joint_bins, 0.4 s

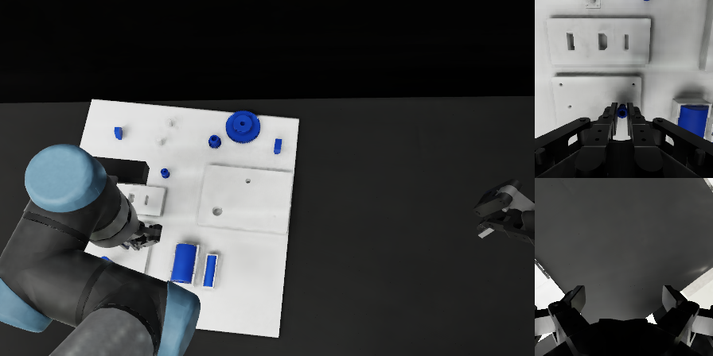R joints -203 -116 115 -90 -91 17, 337 -254 309, 1 -2 -100, -65 -76 1, 85. L joints -201 -83 133 -139 -90 -13, 426 234 44, 0 0 -100, -12 -99 0, 11. Camera 224 19 848, 36 -1 -93, -2 -100 0

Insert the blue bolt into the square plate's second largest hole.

128 128 128 128 128 128 255 128 127 129 127 128 128 76
